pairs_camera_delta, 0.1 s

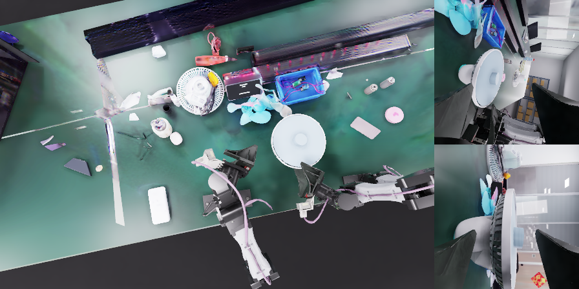R 323 94 957, -85 -50 15, -2 -26 -97, 87. L 109 29 842, 32 -82 47, 21 -43 -88, 87. Camera 1090, 0 -16 -99

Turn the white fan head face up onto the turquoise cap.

R: position x=+24 y=+29 z=-18 rotation rx=-1.0 ry=-1.3 rz=+1.7 grip=+1 | L: rotation rx=+0.0 ry=+0.0 rz=-0.1
